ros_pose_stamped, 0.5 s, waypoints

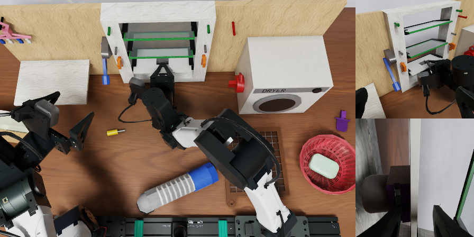R 452 51 105, 98 2 -21, 21 1 98, 32. L 255 237 302, 84 -50 -20, -51 -86 -2, 90. Camera 13 8 914, 33 0 -94, 0 -100 0
right_pose: {position: {x: 0.4525, y: 0.0508, z: 0.1045}, orientation: {x: 0.545, y: 0.557, z: 0.447, w: 0.440}}
right_gripper: {position: 0.0317}
left_pose: {position: {x: 0.2552, y: 0.2370, z: 0.3022}, orientation: {x: 0.747, y: -0.209, z: 0.611, w: 0.161}}
left_gripper: {position: 0.0899}

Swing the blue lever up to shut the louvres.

right_pose: {position: {x: 0.4371, y: 0.0499, z: 0.1065}, orientation: {x: 0.544, y: 0.559, z: 0.445, w: 0.439}}
right_gripper: {position: 0.0321}
left_pose: {position: {x: 0.2669, y: 0.2406, z: 0.2904}, orientation: {x: 0.757, y: -0.194, z: 0.605, w: 0.152}}
left_gripper: {position: 0.0502}
